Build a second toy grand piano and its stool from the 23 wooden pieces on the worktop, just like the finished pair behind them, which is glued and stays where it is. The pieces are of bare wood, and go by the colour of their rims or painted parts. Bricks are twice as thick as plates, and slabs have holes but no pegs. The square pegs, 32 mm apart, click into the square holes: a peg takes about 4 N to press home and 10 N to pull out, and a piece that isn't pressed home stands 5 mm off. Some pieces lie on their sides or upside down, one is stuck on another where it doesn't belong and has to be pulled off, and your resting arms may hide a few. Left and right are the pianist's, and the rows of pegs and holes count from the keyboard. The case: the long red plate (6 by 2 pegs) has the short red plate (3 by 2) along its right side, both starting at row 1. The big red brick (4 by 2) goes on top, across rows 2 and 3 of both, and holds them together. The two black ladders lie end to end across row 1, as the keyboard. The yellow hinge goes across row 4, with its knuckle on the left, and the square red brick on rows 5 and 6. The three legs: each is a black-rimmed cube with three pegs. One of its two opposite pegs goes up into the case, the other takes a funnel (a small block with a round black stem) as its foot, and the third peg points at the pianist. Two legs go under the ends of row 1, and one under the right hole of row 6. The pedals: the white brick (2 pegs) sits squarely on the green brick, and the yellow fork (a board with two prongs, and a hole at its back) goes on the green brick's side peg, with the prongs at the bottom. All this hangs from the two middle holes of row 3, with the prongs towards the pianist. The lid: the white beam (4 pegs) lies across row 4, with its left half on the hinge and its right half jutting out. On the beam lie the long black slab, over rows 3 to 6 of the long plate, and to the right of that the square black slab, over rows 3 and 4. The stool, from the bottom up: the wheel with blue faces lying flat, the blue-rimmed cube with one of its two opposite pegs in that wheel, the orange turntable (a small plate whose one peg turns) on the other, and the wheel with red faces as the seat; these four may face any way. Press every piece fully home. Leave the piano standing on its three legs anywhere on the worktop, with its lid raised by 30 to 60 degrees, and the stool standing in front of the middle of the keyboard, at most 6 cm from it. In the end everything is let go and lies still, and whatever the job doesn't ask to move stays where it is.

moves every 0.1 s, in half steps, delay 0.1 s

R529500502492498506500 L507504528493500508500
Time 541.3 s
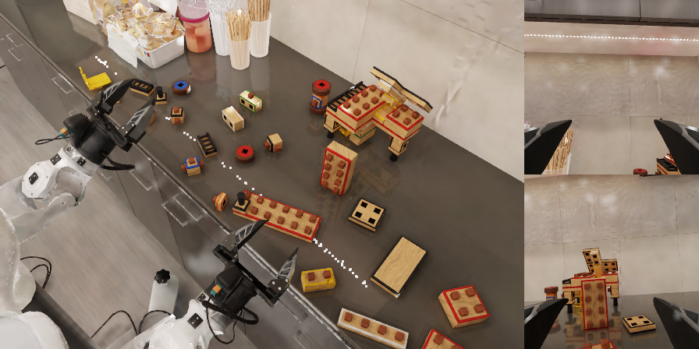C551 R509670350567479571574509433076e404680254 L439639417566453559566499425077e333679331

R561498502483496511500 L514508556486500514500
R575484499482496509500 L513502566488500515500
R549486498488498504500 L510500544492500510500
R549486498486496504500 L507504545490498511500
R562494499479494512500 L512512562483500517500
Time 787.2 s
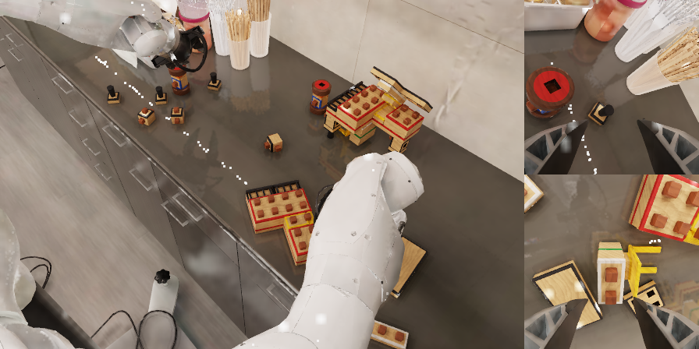C551 R548677350516595527452484586040e501603264 L456669486524571566585452521045e379582410

L528520506524518528500
L523524506524516529500e576506472
L518532504522516529500e580510467
L513532505522516529500
L503536503521514531500
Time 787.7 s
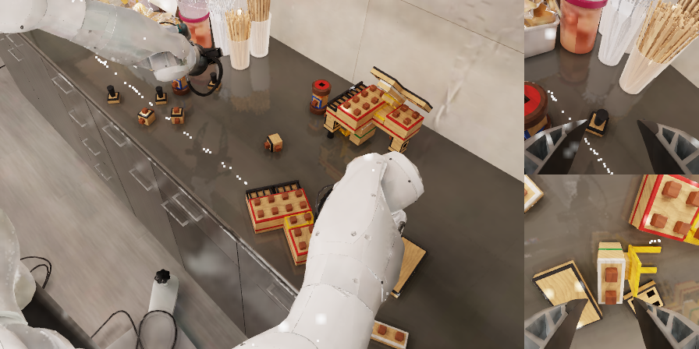C551 R548677350516595527452484586040e501603264 L463675487518562576596473499045e397585403

L502536501521514531500
L499536502520514533500e570530459
L499536502520514533500e574534452
L503516503514508520500
L499516502506502506500
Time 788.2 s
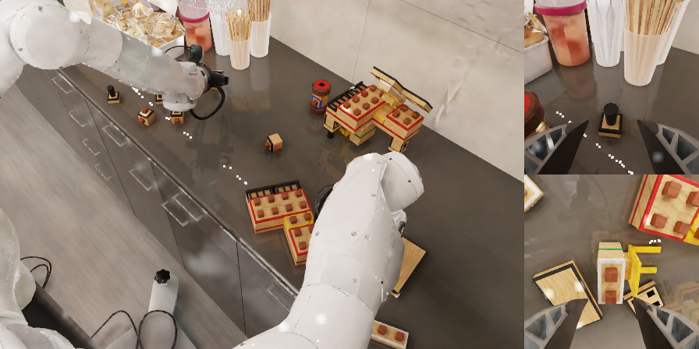C551 R548677350516595527452484586040e501603264 L463684487513552584599501485045e413592395

L499518504503502503500
L498526499e522520485
L502516501e524516481
L502512501503502503500
L500516500
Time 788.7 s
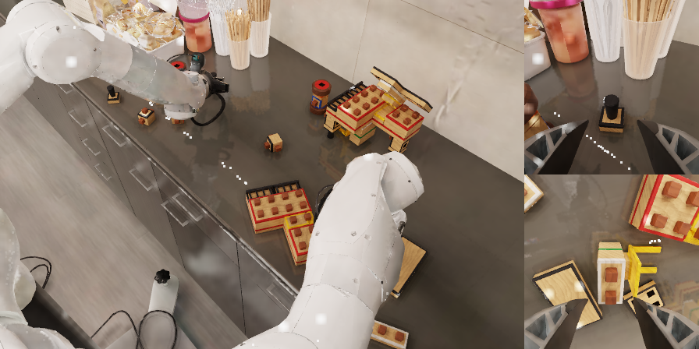C551 R548677350516595527452484586040e501603264 L463689488512551585599504484045e417596393

L500516500503500503500
L502512501
L502508501
hold
hold
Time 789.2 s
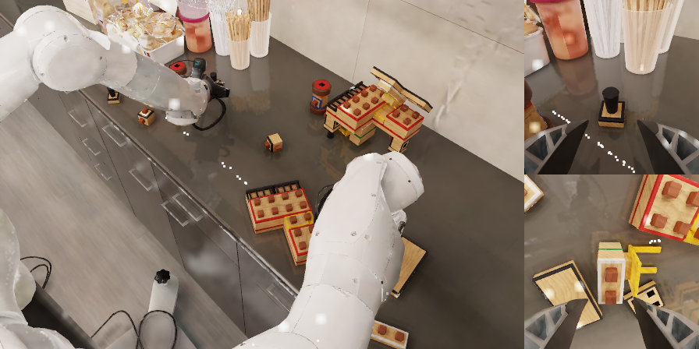C551 R548677350516595527452484586040e501603264 L463692488512550586599505484045e418600393

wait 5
L502514513
L502526524
L500528525499500502500
L501516522
L500512517
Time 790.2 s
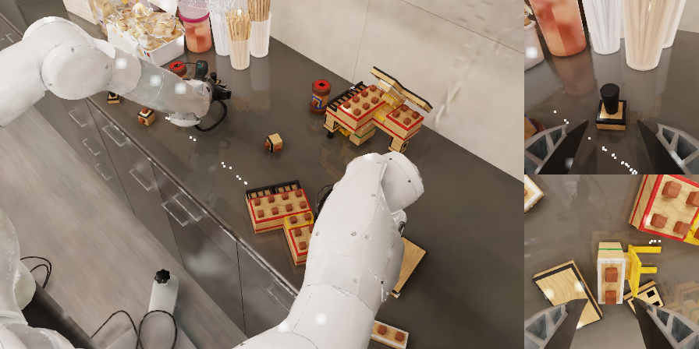C551 R548677350516595527452484586040e501603264 L464696492512550586598506483045e418605395

L501512515
L500512513
L500508513
L500510513
L500510511
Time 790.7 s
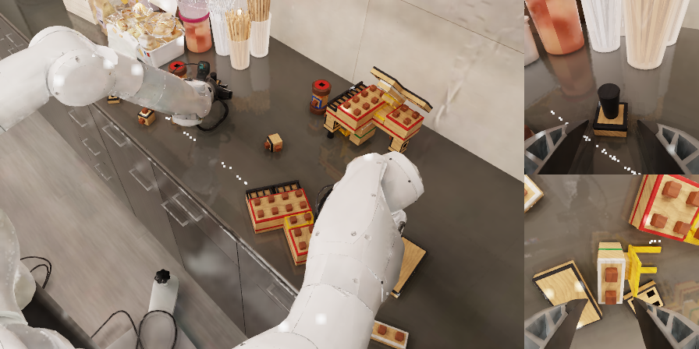C551 R548677350516595527452484586040e501603264 L464699495512549586598506483045e418610396

L497508509e506512496
L498504506500500500460e506506496
L501500503500502500460
L502500501498500499469
L500500500498500499469
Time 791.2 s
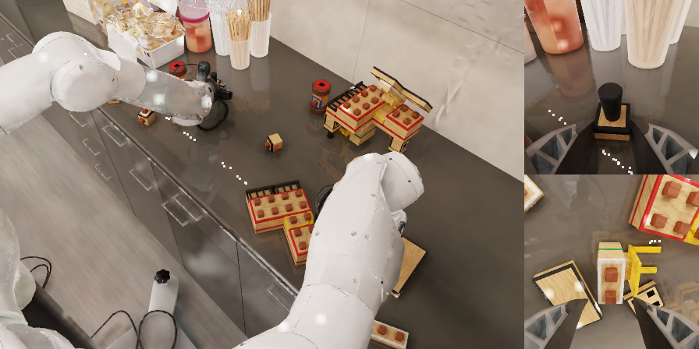C551 R548677350516595527452484586040e501603264 L464701496512549586598507483032e418612396

L500500500500500500469
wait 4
R481498517506496506500 L501480498499500497490
R463494534515492512500 L501460498495500496490
R450492546519490517500 L501456490487496489490
R443494548521490520500 L500468477478494484490
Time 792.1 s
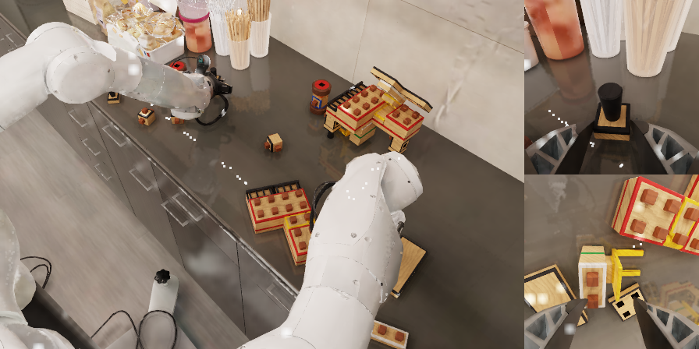C551 R543676355509594534450475583040e501604264 L464695496513552585599503483032e417607396

R457496538516492514500 L502480477481496487490
R456496535514492514500 L502484475481496487490
R449494543519490517500 L503488463477496486490
R454494539516492516500 L504484472481496487490
R455496537516492516500 L503490467481494487490
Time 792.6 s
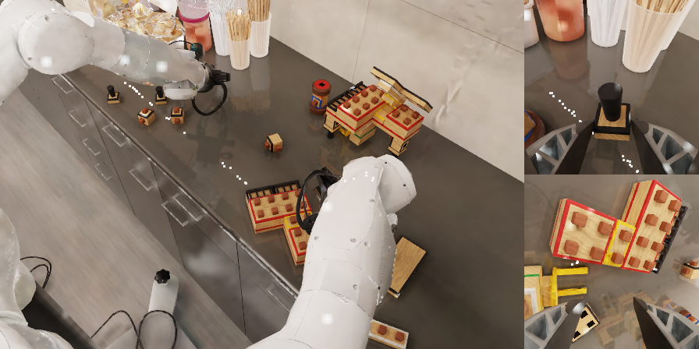C551 R532674365493588548449456574040e502606264 L465690490517564575599489488031e413595397

R447492549519490517500 L503490463477492486490
R456496540516492514500 L505488468481494487490
R454496539516492514500 L502490469481494489490
R449494543519490517500 L503490461475494487490
R454496539516490516500 L504486470481494487490
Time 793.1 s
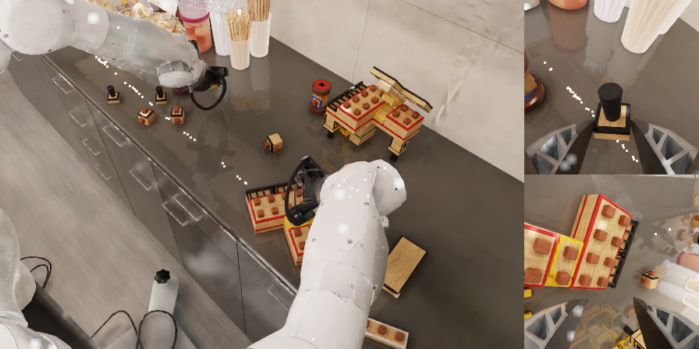C551 R519672376476576561452436560040e502610266 L466688480521576562597475497032e406587398

R457496538516492516500 L502490469481492489490
R450492546519492517500 L503492461476492489490
R454496539516492514500 L504486470481494489490
R456496540516492514500 L505488468481492489490
R450492546519492517500 L503490461476490489490
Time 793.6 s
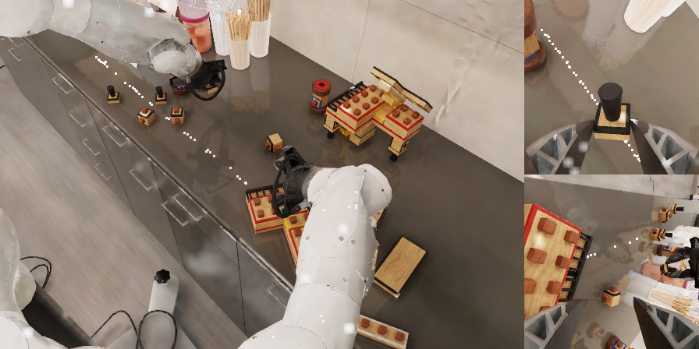C551 R507670387461561569458421546040e503615270 L467685471526584549594466509032e400581400

R454496539516492516500 L505488468480494491490
R457496538516492516500 L504488470480492491490
R451492544517490517500 L504488463476490489490
R454496539514492514500 L505488468480492491490
R456496540516492514500 L505488468480492491490
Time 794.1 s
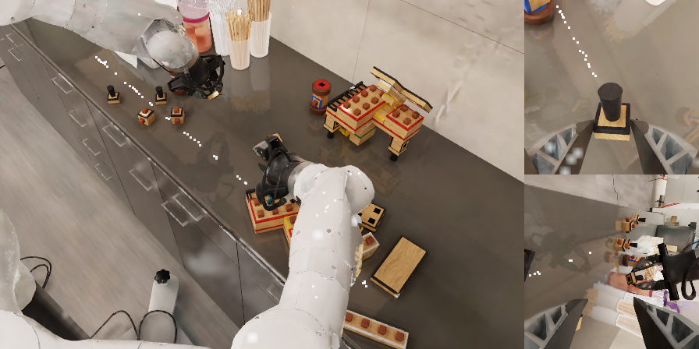C551 R494668397447543573468410529040e503621277 L468682462530589533589461524031e394579402

R452492545519492517500 L505488461475492491490
R455496537516492516500 L504488470479492493490
R457496538516492516500 L505486468477490492490
R451492544519492519500 L506484460474490491490
R461498533514494514500 L506486472481492493490
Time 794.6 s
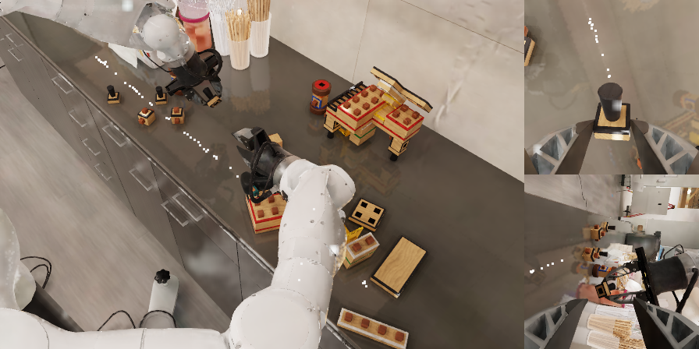C551 R483665408437522574480403512040e501628286 L469680453534593516584462540031e389578404

R486502514505498504500 L505486468479492495490
R501500504e500486511 L507482456469488491490
Re501480509 L508480454467486491490
L508480454467486492490
L508480452466488494490
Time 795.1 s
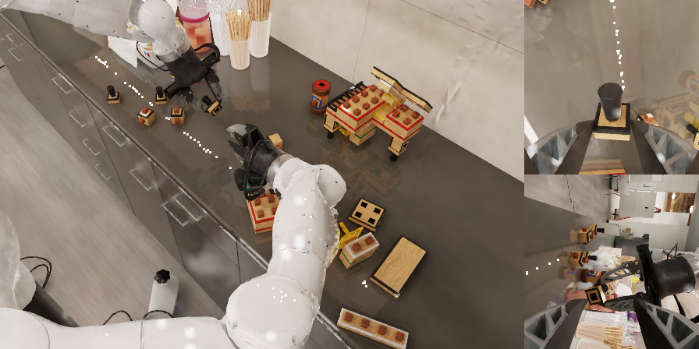C551 R480666411435517574484402508040e500629290 L470676442539592496576470557031e384579407

R497498501 L507484451466488494490
L507484451465486496490
L507484451467488497490
Re501484509 L505490474482494498490
Re501482509 L502492477483494500490
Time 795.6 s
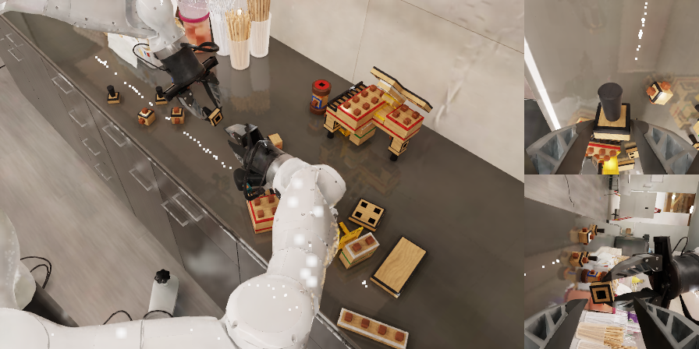C551 R479666411435517574484402508040e500629291 L472671429544586474569486571031e380582409

L502490469477492500490
L504490470479492499490
L503496486490496499490
L501496485490498499490
L500496481487496500490
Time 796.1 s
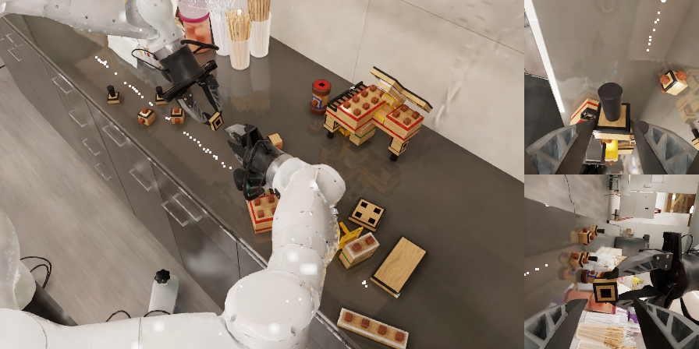C551 R479666411435517574484402508040e501627291 L473669424546581464565497576031e379584411

Re500482511 L502496484489496500490
Re500482511 L502496484489498500490
L501496485489498500490
L502496488489496500490
L501496490491496501490
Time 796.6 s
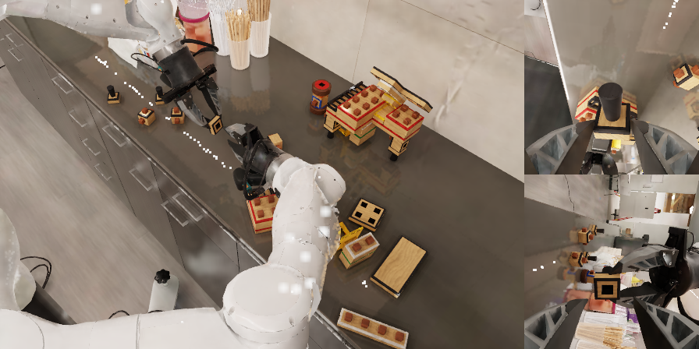C551 R479665411435517574484402508040e501625292 L473668419547577457563505578031e379585411

L500498494
hold
hold
hold
hold
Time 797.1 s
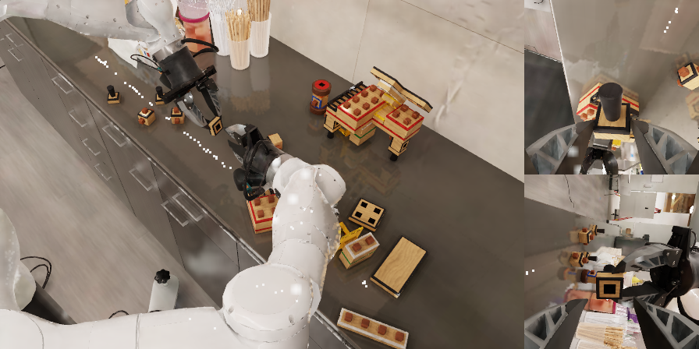C551 R479666411435517574484402508040e501625292 L473667418547576456562507578031e379585412

hold
R488502515
R479504524
R477508524497500501500
R488508517
R490506516
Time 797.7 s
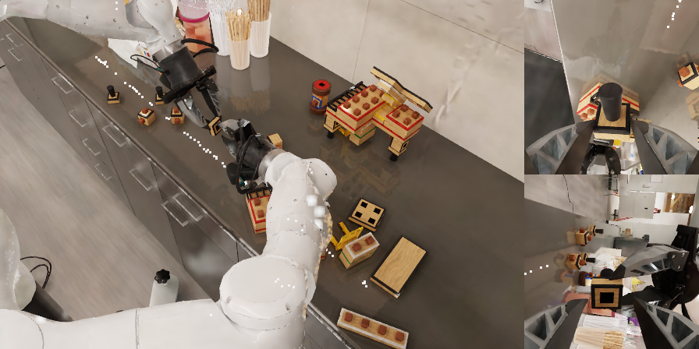C551 R475666415434517574484402508040e500625296 L473667418547576455562508578031e379585412

R493506513
R492506512
R494506511
R492504510
R494504511e496492511
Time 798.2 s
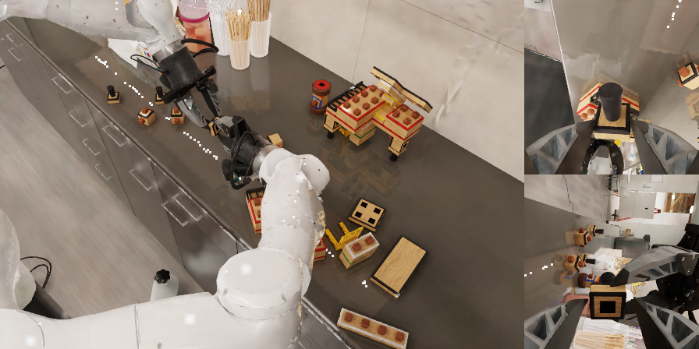C551 R472667418434517574484402508040e499626298 L473667418547576455562508578031e378585412

R495504509e497490509
R501504503498502499460
R504502499500502500460
R503498499500500500471
R503498499500500500471
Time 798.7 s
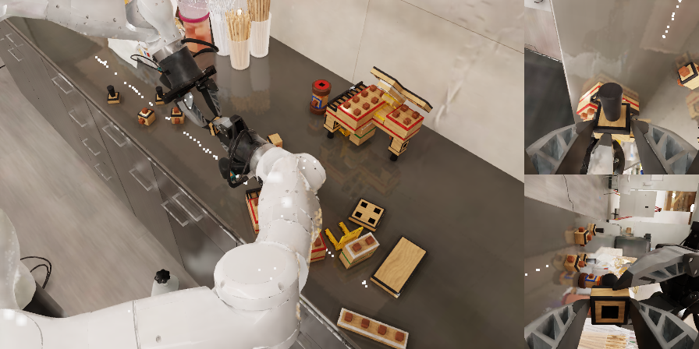C551 R471667419435517574485402509030e498625300 L473667418548576455561508578031e378585412

R502500501500500500471
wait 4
L499500502500500500514
L499500502500500500514
L500502500500500500511
hold
hold
hold
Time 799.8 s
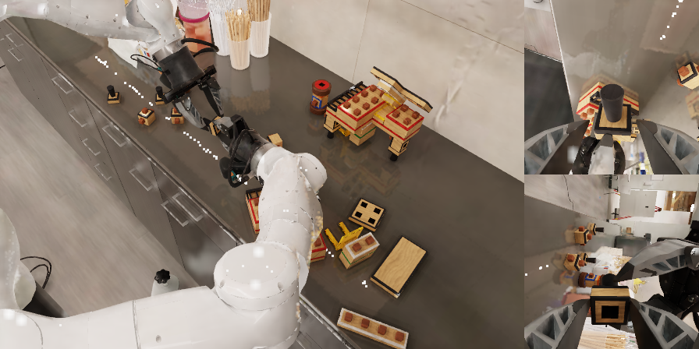C551 R472667419435517574484402509030e498625300 L473667418548576456562507578043e378585411

hold
L486478514
L472454526
L468440537
L467444535
L481468523
L495490509
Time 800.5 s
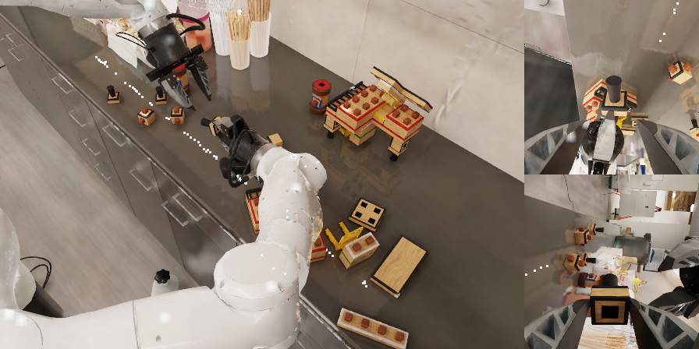C551 R472667419435517574485402509030e498625300 L467657424547576455562508578043e373583411

hold
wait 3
R514508496493498485490
R527516495485494469490
R535512496485494465490
R540514495485494465490
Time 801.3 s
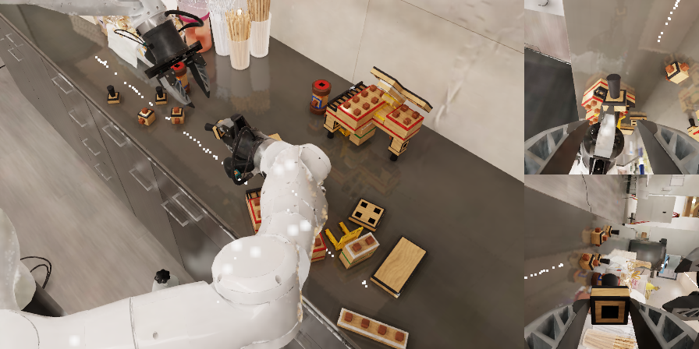C551 R475670418436531571471405515030e498621301 L466656425548576455562507578043e373582411

R539516492483494464490
R540514495484494462490
R538516494484494462490
R538516494483494464490
R538514494485494465490
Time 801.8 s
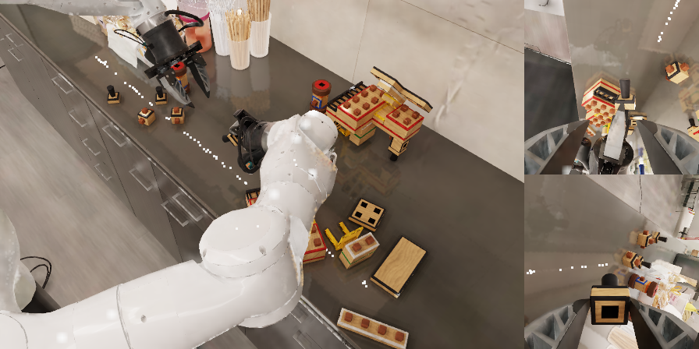C551 R484675417447560560441423525030e496611305 L466656425548576455562507578043e373582411

R540514495485494465490
R539516492483494464490e476458532
R540514495484494462490e474458533
R542514494484494462490
R543516492483494464490
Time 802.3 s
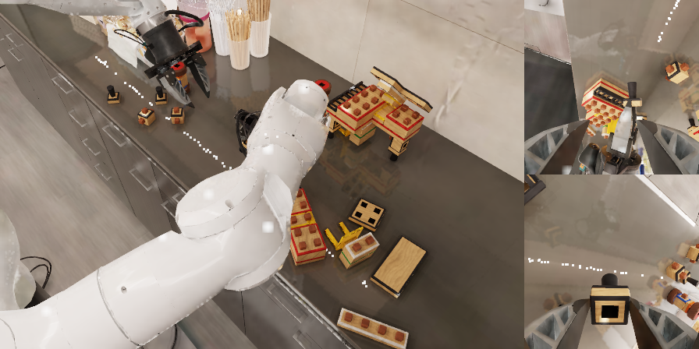C551 R492679415467582546419450530030e491603313 L466656425548576455562507578043e373582411

R541516493483494464490
R541514493483494464490
R536514494485494465490e465476532
R532514494488496468490e466476530
R528510493489496477490
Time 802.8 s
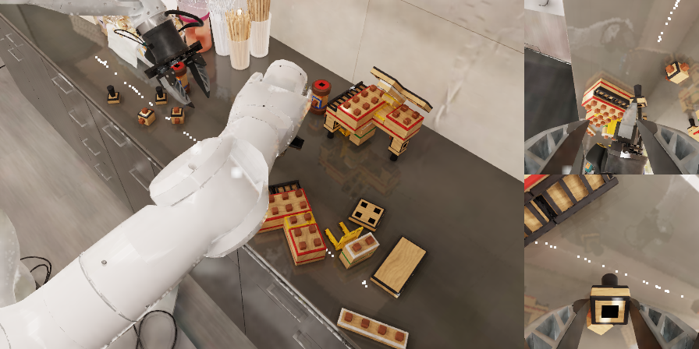C551 R501684413492594532406482530030e484599320 L466656425548576455562507578043e373582411

R517512493493498485490
R513512498495500490490
R507514498494498492490
R509514499496498492490e481494517
R510514497497500490490e480492514
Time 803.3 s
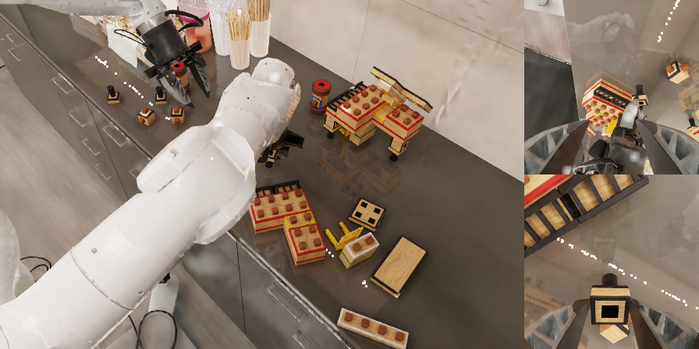C551 R503688413502596527404494528030e480599324 L466656425548576455562507578043e373582411

R515510495496500488490
R508506496498500495490
R504502499
R504500499
R504498499
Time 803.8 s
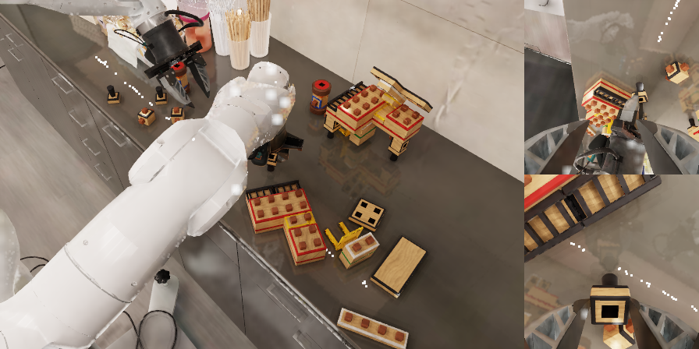C551 R505690412506597525404499528030e478598326 L466656425548576455562507578043e373582411

R504498499
R504500499
R504498499
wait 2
R500516500
R500530500
R498528499
R500514500
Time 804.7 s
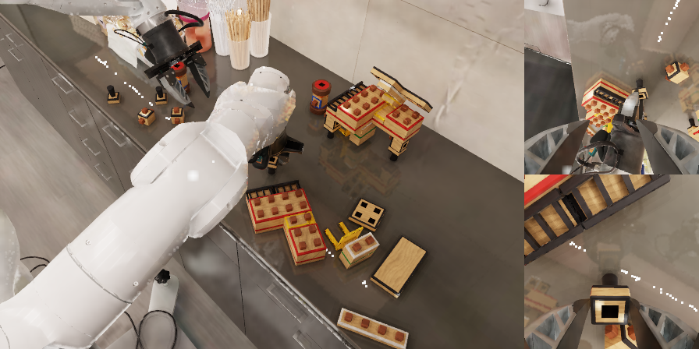C551 R505693412507597525404499528030e478600326 L466656425548576455562507578043e373582411

R501504503
Re486494510
R502502501500500500515e487494508
R503500499499498497515
R503500499500500500512
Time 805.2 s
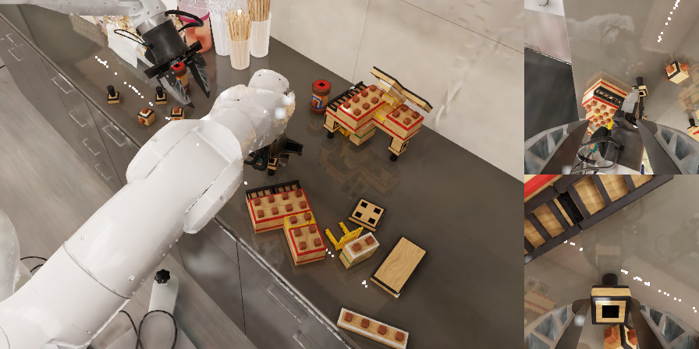C551 R505694413507597525404500528037e476600328 L466656425548576455562507578043e373582411

hold
hold
hold
hold
R497474497
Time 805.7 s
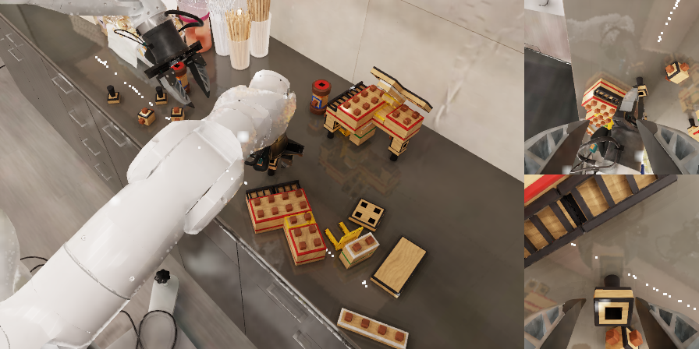C551 R505695412506597525404499528044e476599327 L466656425548576455562507578043e373582411

R498450493
R501436490
R498438489
R498464495
R501488498
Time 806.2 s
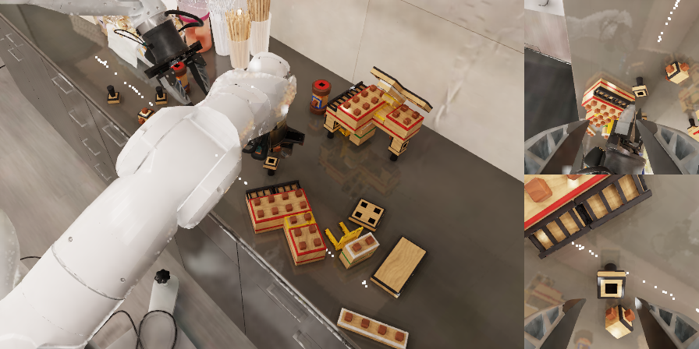C551 R505684411506597525404499528044e476592325 L466656425548576455562507578043e373582411

hold
hold
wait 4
R512492479 L518514504502488505522
R523486457 L535530508504476512522
R532482446 L539532503504474514512
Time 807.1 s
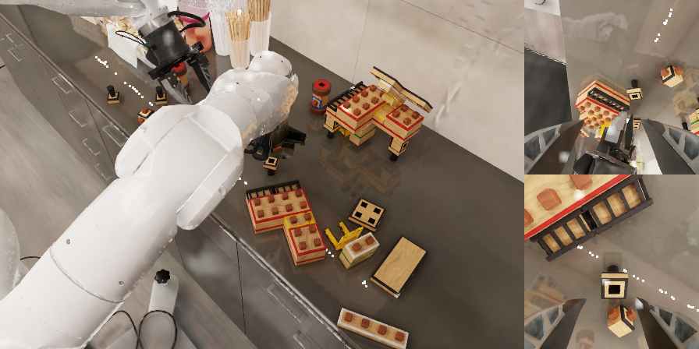C551 R506681407506597525404499528044e477589322 L468658426548578460556508583059e374582411

R532484439 L534530501504476512500
R531484443 L531526502504480508500
R531484443e502464465 L530526500502482507500
R531484441e500464464 L529526502504480508500
R540482436 L532524501504480506500
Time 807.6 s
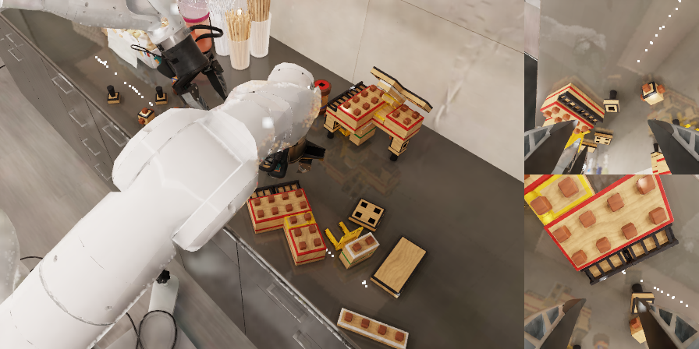C551 R514677393506597525404499528044e481580311 L476665428548584473535509593065e380581409

R525488460 L520516497501488504500
R520488460 L523520500502484505500
R527486448 L536526506504474506500
R529486453e497478473 L530524498502480505500
R511494481e488484498 L534528501503476503500
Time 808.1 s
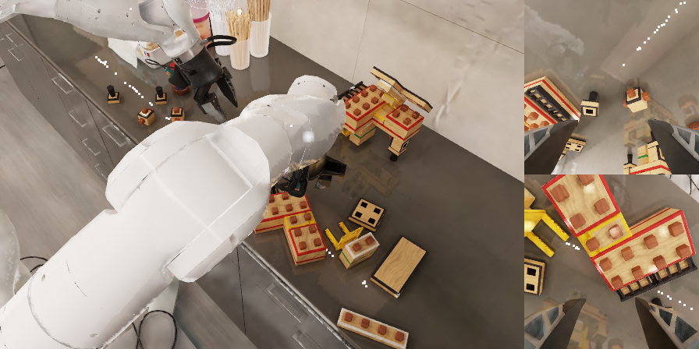C551 R521673380506597525404499528044e483575302 L483671430548587485516508598065e386583408

R501500496 L544534507505468504500
R500502500 L546540501505466504500
L547536504506466502500
L544534503504470499500
Re485492514 L538528501504474499500e528530499
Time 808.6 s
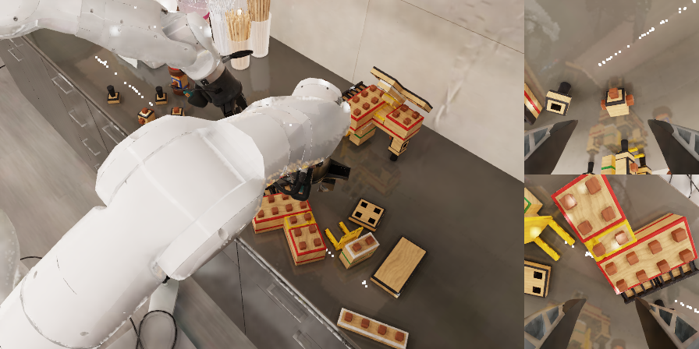C551 R522672378506597525404499528044e482573302 L494680432547588504486503599065e394587406

Re484490516 L531524502503478499500e523526500
R503498497 L520512497501490498500
L515510499503492499500
L518510502503488499500
L518512498501490498500
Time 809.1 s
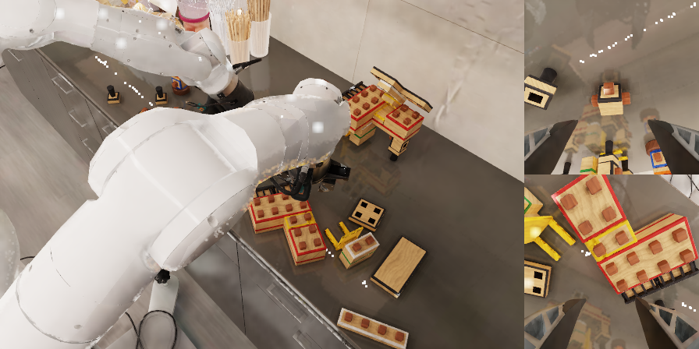C551 R522673378506597525404499528044e480572303 L500685433546588514471501596065e400591406

Re485494514 L515510501501490496500
Re485494514 L513510500501490498500
L513510498500492500500
L515508499501492498500
L511506500
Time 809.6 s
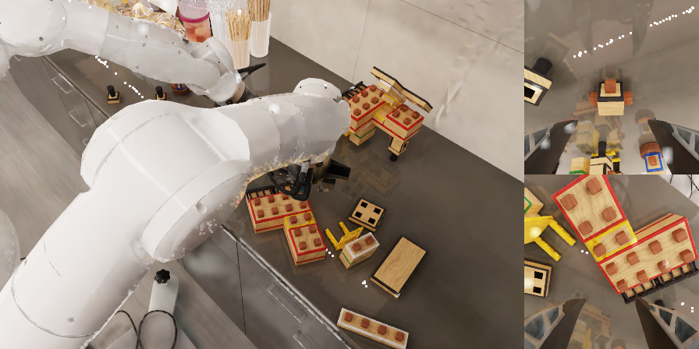C551 R522672378507597525404499528044e479572304 L503687434546587519462500593065e403594405

L506504496
L503502499
L503502497
L503502497
hold
